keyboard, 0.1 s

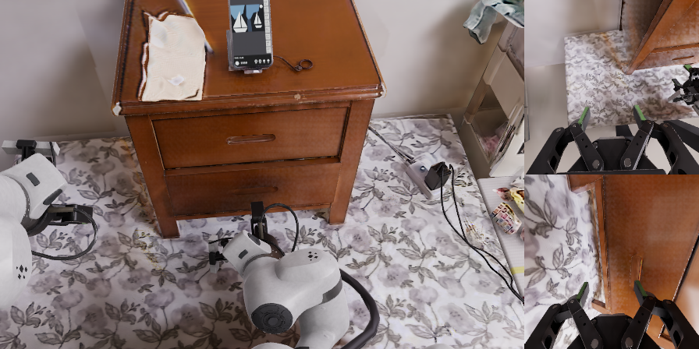R -11 973 586, -9 50 86, -5 -87 50, 91. L -363 743 454, -1 89 46, 100 1 1, 90. Camera 1123, 0 80 60, 100 0 0

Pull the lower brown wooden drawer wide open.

R> d1 f3 w10
